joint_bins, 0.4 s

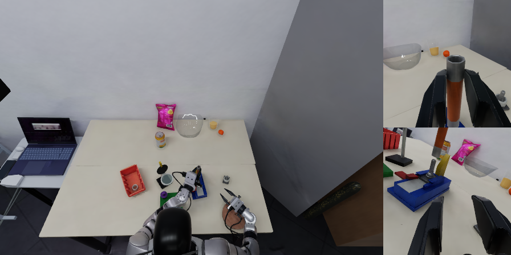R joints -3 -49 5 28 42 -43 51, 288 -234 95, 75 66 -3, 63 -70 33, 31. L joints -46 2 -36 -7 -29 32 31, 375 -97 194, 88 -48 0, -48 -88 0, 18. Camera -107 -39 1089, 65 -2 -76, -2 -100 2

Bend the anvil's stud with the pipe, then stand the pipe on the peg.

128 128 128 128 128 128 128 99 133 128 124 135 133 117 125 0
